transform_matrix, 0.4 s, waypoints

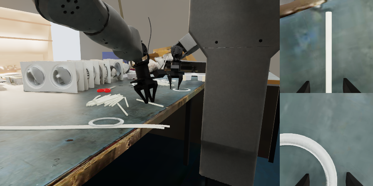R 352 -329 14, -12 33 -94, 94 34 0, 39. L 312 19 14, -34 9 -94, 24 97 0, 35. Camera -71 665 196, 54 -82 -20, -83 -55 0
right matrix: -0.318 0.941 -0.117 0.352 0.880 0.339 0.332 -0.329 0.352 0.003 -0.936 0.014; gripper: 0.039
left matrix: -0.911 0.238 -0.336 0.312 0.222 0.971 0.086 0.019 0.347 0.004 -0.938 0.014; gripper: 0.035

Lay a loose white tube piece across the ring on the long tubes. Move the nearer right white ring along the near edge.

right matrix: -0.322 0.939 -0.116 0.352 0.880 0.343 0.330 -0.329 0.349 0.004 -0.937 0.015; gripper: 0.010
left matrix: -0.912 0.233 -0.337 0.310 0.220 0.972 0.079 0.014 0.347 -0.002 -0.938 0.013; gripper: 0.001
